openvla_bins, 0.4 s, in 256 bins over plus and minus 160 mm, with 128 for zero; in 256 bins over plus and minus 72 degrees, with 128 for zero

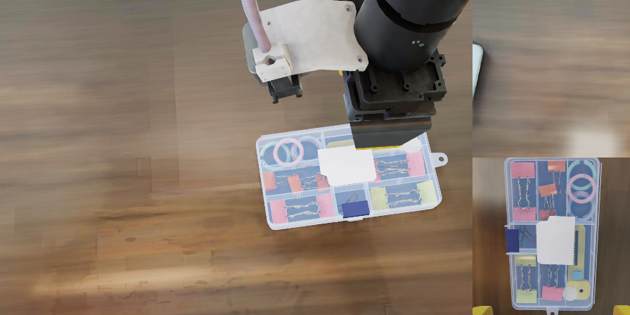R 96 -48 584, -14 41 90, -14 -91 39, 50. L -338 -70 458, 1 -13 99, 100 -8 -2, 94. Camera 707, -4 -37 -93

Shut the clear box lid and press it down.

done
